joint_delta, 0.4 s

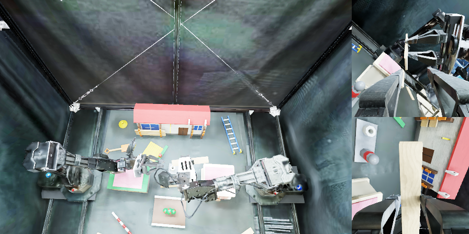R joints 12 14 -11 -39 100 3, 44 -67 246, 67 -7 -74, 74 17 65, 25. L joints 7 -6 60 2 -65 -50, 38 50 237, 8 -98 16, -66 7 74, 35. Camera -216 4 1238, 43 -1 -90, 2 -100 2

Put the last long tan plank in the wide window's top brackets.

R500496501500500500489 L502506508498502504499
